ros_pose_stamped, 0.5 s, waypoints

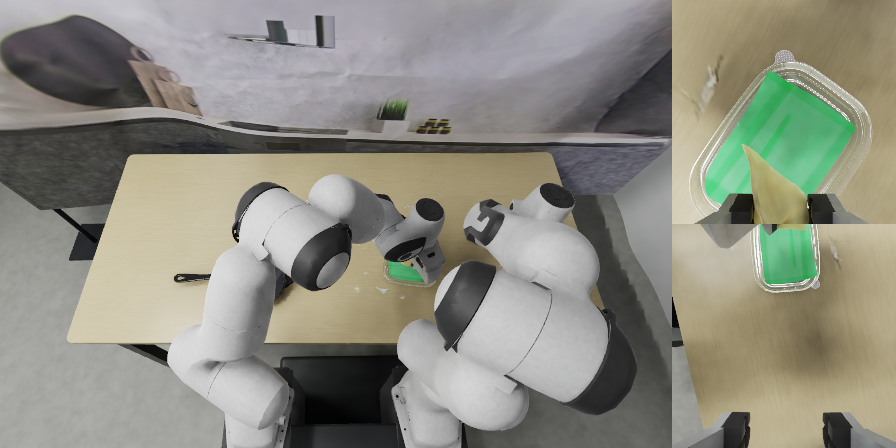R 309 -430 207, 0 1 -100, 97 -25 0, 42. L 360 -210 74, -1 1 -100, -90 -43 0, 28. Camera -121 5 1142, 49 1 -87, -1 -100 -1
right_pose: {position: {x: 0.3095, y: -0.4300, z: 0.2068}, orientation: {x: -0.792, y: -0.611, z: -0.003, w: 0.002}}
right_gripper: {position: 0.0417}
left_pose: {position: {x: 0.3597, y: -0.2096, z: 0.0740}, orientation: {x: -0.846, y: 0.533, z: 0.004, w: 0.001}}
left_gripper: {position: 0.0280}

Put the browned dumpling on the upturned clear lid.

right_pose: {position: {x: 0.3095, y: -0.4299, z: 0.2068}, orientation: {x: -0.791, y: -0.612, z: -0.004, w: 0.002}}
right_gripper: {position: 0.0439}
left_pose: {position: {x: 0.3664, y: -0.2228, z: 0.0185}, orientation: {x: -0.846, y: 0.533, z: 0.003, w: 0.000}}
left_gripper: {position: 0.0238}
